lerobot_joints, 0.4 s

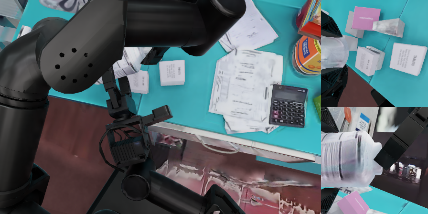R joints -39 -1 91 -101 -97 -46 -24, 389 300 182, 69 72 0, 16 -15 -98, 98. L joints 54 174 40 -73 51 89 -85, 455 241 200, -33 32 -89, -68 -74 -1, 58. Camera 210 24 845, 21 13 -97, 54 -84 0
{"right_j1.pos": -39.4, "right_j2.pos": -1.3, "right_j3.pos": 90.9, "right_j4.pos": -100.8, "right_j5.pos": -96.7, "right_j6.pos": -45.7, "right_j7.pos": -24.1, "right_grip.pos": 95, "left_j1.pos": 54.3, "left_j2.pos": 173.6, "left_j3.pos": 40.3, "left_j4.pos": -73.4, "left_j5.pos": 50.5, "left_j6.pos": 89.4, "left_j7.pos": -85.2, "left_grip.pos": 56}

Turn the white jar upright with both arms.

{"right_j1.pos": -48.0, "right_j2.pos": -4.9, "right_j3.pos": 96.3, "right_j4.pos": -97.8, "right_j5.pos": -82.2, "right_j6.pos": -38.7, "right_j7.pos": -30.4, "right_grip.pos": 83, "left_j1.pos": 39.1, "left_j2.pos": 149.5, "left_j3.pos": 51.3, "left_j4.pos": -84.4, "left_j5.pos": 108.5, "left_j6.pos": 86.4, "left_j7.pos": -18.7, "left_grip.pos": 41}
